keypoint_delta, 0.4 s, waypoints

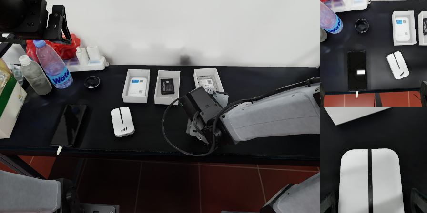R 136 542 364, 18 77 61, 96 -1 -27, 77. L -247 240 382, 5 86 51, 100 -1 -8, 98. Camera 563, -2 78 63, 100 3 0

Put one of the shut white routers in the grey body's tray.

R500500500554499485446501515 L500500500
